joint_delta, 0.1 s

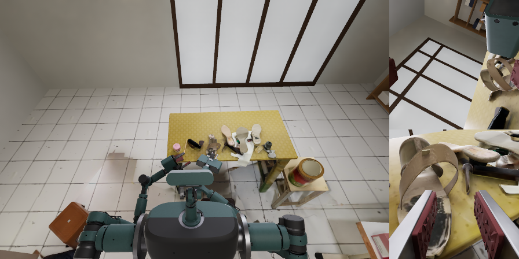R joints 150 -122 46 51 -66 -81 -98, 548 -147 88, 84 -41 -37, -44 -90 -1, 26. L joints -116 -112 100 -100 -77 55 155, 480 50 159, 46 -85 24, -23 -37 -90, 82. Camera -114 -27 1198, 63 1 -78, 0 -100 -2

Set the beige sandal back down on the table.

done
